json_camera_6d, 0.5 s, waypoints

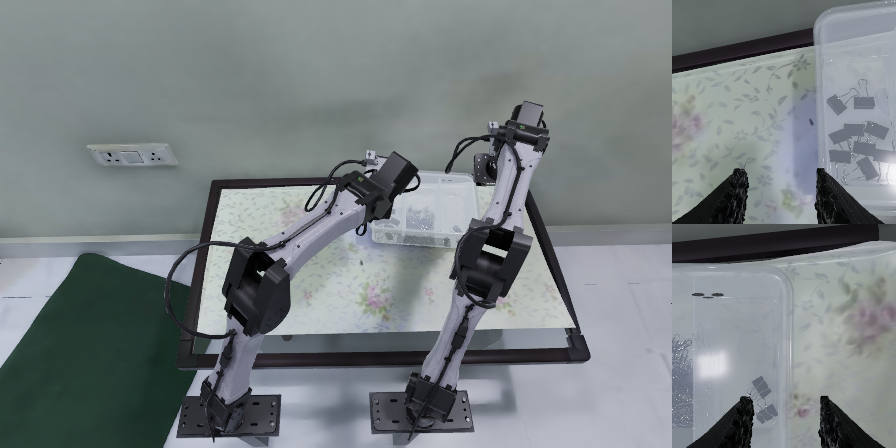R 358 -105 973, 6 17 98, 99 8 -7, 35. L 66 -61 949, -6 -14 99, 98 18 8, 35. Camera 938, -2 -56 -83
{"right": {"position": [0.358, -0.105, 0.973], "rotation": [0.087, -0.982, 0.168, 0.995, 0.076, -0.071], "gripper": 0.035}, "left": {"position": [0.066, -0.061, 0.949], "rotation": [0.188, -0.974, -0.125, 0.981, 0.179, 0.080], "gripper": 0.035}}

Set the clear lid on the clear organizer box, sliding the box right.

{"right": {"position": [0.360, -0.106, 0.978], "rotation": [0.087, -0.982, 0.170, 0.994, 0.075, -0.074], "gripper": 0.036}, "left": {"position": [0.066, -0.061, 0.949], "rotation": [0.188, -0.974, -0.123, 0.981, 0.179, 0.079], "gripper": 0.036}}
